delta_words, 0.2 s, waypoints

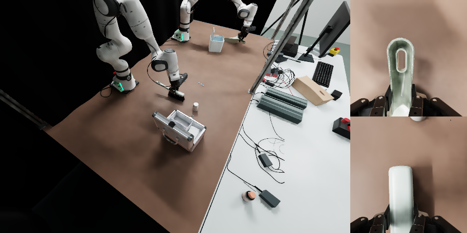R 15 815 842, 14 99 -8, -52 0 -85, 37. L 802 806 1744, 0 100 1, -93 0 -36, 32. Camera 870, 1 81 59, 100 -1 0

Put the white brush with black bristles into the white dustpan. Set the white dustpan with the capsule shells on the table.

R up 9 tipaway 0 close 37 L left 1 up 17 close 32
